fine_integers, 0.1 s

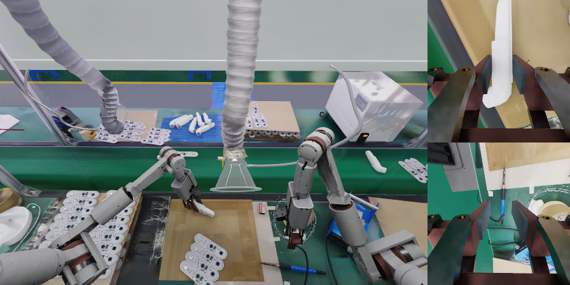R 345 -221 185, -20 -7 -98, 97 -12 -19, 32. L 539 76 23, -5 -26 -96, -90 43 -6, 26. Base. Camera 112 1 812, 72 1 -70, 1 -100 0
34481,-22139,18544,-22652,-20285,3023,3179,53854,7561,2312,15643,-24936,2820,2610,0,0,0

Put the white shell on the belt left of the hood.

34461,-22121,18546,-22641,-20286,3023,3324,53853,7560,2310,15650,-24934,2833,1973,-5,-8,2
